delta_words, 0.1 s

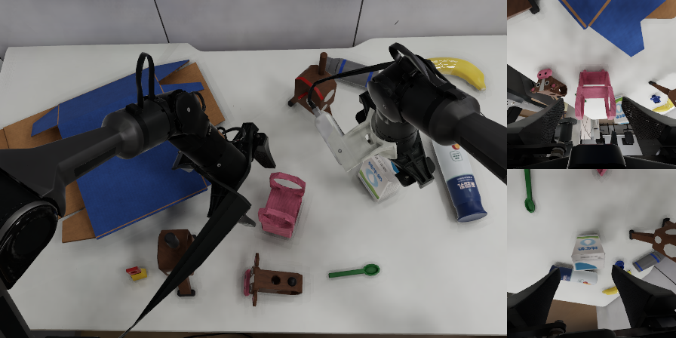R 181 710 325, 15 99 6, -44 1 90, 86. L -34 740 279, 47 87 -17, 32 1 95, 100. Camera 851, -5 92 40, 100 5 0

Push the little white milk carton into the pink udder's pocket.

R right 0 close 1 L right 3 away 1 tipaway 0
